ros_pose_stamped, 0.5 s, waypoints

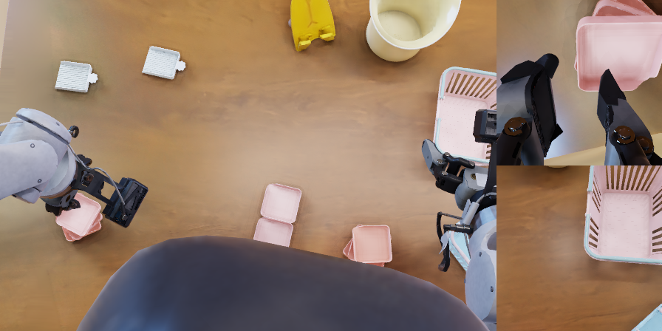R 456 -232 226, 81 15 -57, 15 -99 -4, 121. L 284 324 63, 0 1 -100, -98 21 0, 24. Camera 171 13 1010, 23 6 -97, 24 -97 0
right_pose: {position: {x: 0.4563, y: -0.2322, z: 0.2261}, orientation: {x: -0.885, y: -0.055, z: -0.459, w: 0.054}}
right_gripper: {position: 0.1206}
left_pose: {position: {x: 0.2835, y: 0.3239, z: 0.0632}, orientation: {x: -0.629, y: 0.778, z: 0.002, w: 0.003}}
left_gripper: {position: 0.0238}

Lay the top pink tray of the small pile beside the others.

left_pose: {position: {x: 0.2838, y: 0.3219, z: 0.0400}, orientation: {x: -0.632, y: 0.775, z: -0.001, w: 0.000}}
left_gripper: {position: 0.0242}
